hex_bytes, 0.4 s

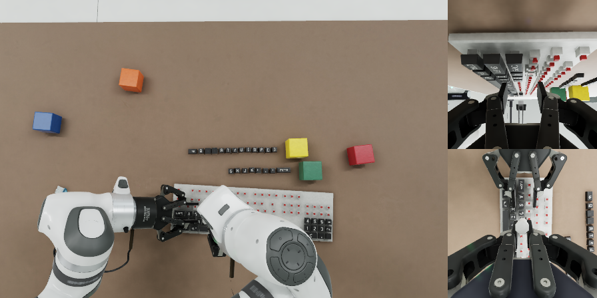R -36 720 -83, -35 94 2, 6 0 100, 15. L -85 821 -76, 82 57 -5, 6 -1 100, 41. Camera 867, 0 99 11, 100 0 0

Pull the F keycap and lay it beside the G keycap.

803805800800800800FFF72680B8928038057F8846
